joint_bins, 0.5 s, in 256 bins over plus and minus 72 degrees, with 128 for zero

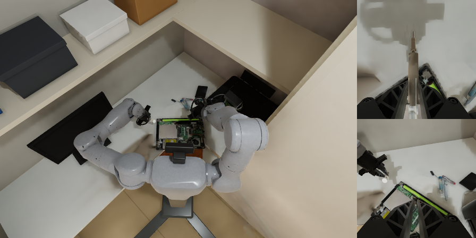R joints -99 88 95 -134 157 -9 22, 387 -54 325, 51 47 -72, 63 -78 -6, 4. L joints 30 -28 -15 -98 -175 -4 63, 434 212 94, 18 -26 -95, 86 -43 28, 13. Camera -196 -3 1317, 47 2 -88, 4 -100 0

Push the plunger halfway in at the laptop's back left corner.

81 139 150 141 134 101 100 8 151 121 103 127 124 126 125 0
